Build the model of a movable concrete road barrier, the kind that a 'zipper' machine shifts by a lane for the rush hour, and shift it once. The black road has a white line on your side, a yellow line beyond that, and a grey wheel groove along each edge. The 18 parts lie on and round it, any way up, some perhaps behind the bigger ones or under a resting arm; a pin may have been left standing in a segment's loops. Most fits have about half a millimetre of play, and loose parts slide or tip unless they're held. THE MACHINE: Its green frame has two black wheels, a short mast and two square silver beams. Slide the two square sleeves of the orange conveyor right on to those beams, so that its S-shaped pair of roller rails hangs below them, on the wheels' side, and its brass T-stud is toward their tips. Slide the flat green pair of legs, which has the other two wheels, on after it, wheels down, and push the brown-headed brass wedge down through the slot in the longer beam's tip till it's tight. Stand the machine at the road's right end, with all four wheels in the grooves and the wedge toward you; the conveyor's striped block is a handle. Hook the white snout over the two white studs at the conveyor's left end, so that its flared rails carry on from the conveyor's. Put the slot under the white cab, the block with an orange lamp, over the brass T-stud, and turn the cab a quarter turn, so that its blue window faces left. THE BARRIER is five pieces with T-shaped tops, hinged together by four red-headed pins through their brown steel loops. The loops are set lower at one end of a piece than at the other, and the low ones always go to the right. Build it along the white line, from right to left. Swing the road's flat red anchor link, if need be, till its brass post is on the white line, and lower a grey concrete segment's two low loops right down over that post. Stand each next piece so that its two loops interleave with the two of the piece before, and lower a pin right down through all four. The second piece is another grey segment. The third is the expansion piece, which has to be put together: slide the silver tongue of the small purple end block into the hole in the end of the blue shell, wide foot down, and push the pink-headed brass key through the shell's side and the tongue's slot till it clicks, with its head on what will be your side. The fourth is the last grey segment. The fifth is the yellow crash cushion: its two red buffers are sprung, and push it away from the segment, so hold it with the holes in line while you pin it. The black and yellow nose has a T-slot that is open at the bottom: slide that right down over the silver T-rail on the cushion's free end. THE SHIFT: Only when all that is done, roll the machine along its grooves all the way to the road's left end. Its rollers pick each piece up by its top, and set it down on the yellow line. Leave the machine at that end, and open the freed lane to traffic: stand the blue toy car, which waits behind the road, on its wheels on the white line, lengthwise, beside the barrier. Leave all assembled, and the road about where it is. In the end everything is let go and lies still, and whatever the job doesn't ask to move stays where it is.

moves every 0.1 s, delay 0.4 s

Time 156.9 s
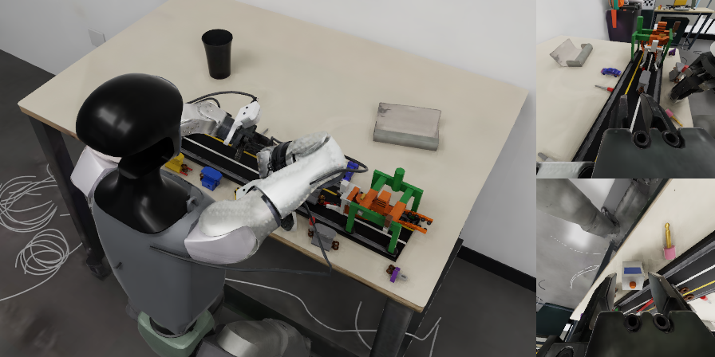C547 R512728428516599503490499600043e521651400 L508709461588542479477500403018e426691450

R502500501
hold
hold
R501500500500501500460
R501500500500501500460
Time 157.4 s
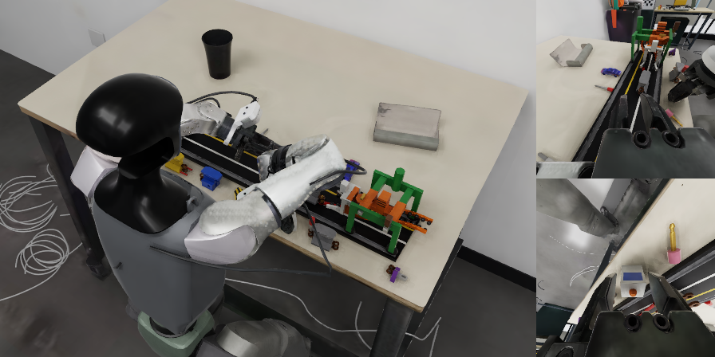C547 R512730428516599503490499600043e521653401 L508709461588542479477500403018e426691450

R501500500500501500471
R500500499500501500473
R500500499500501500473
R500500499500501500473
hold
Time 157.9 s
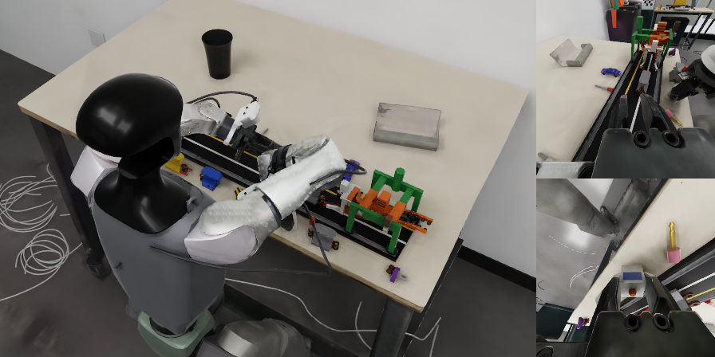C547 R513730428516599503491498600028e521653401 L508709461588542479477500403018e426691450

hold
hold
hold
hold
hold
R501485500500497500490
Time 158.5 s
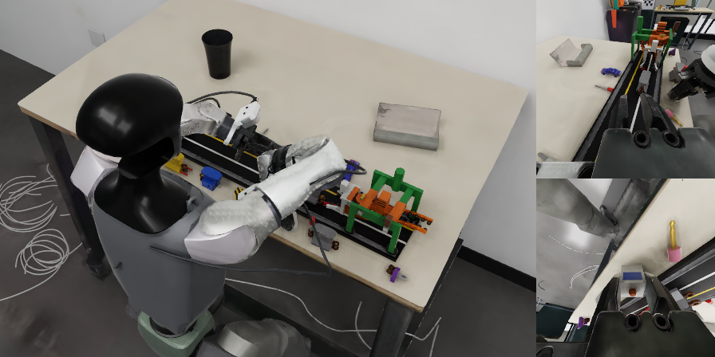C547 R513730428517599503491498600028e522651400 L508709461588542479477500403018e426691450

R501470500501495499490
R504461499501487497490
R506463497500481496490
R513466497500476495490
R519468497500475495490
R524471497499474495490
R529473498498474495490
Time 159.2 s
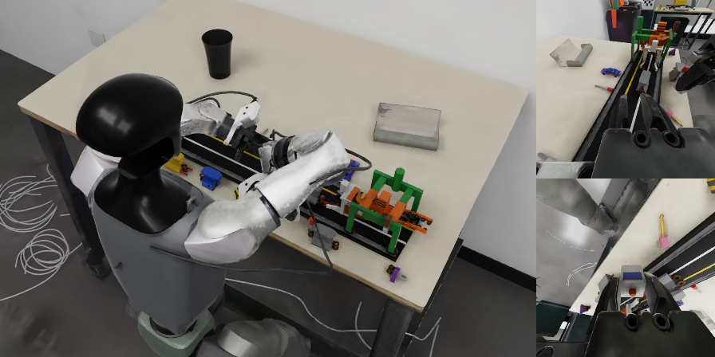C547 R514718428518598507481496598028e522644395 L508709461588542479477500403018e426691450

R535476499497475495490
R538478500496475495490
R528485500497482496490
R530487500497484497490e504505496
R534488499496484498490
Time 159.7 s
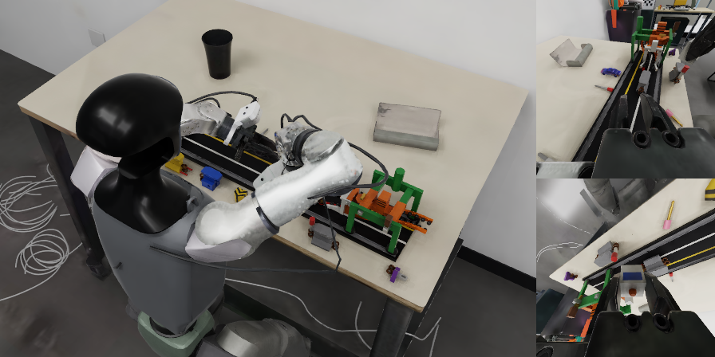C547 R524705427518597514449497586028e524637383 L508709461588542479477500403018e426691450

R533488501497485498490
R529490501497486499490
R525494500497487500490
R524496499497489501490
R521495499498491500490
